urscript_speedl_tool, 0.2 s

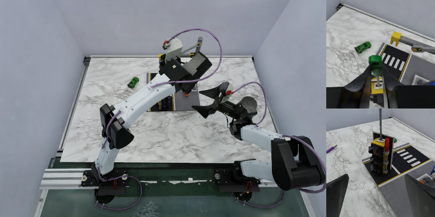R 159 642 412, -87 -8 48, 48 -1 88, 85. L -2 524 499, -48 22 85, 87 -1 49, 14. Camera 840, 0 87 49, 100 0 0

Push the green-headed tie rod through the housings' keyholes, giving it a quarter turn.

speedl(in_tool([0.000, 0.000, 0.000, 0.00, 0.00, 0.00]), a=5) # right
rq_move(0) # right
speedl(in_tool([-0.015, 0.000, 0.005, 0.00, 0.00, 0.00]), a=5) # left
rq_move(255) # left
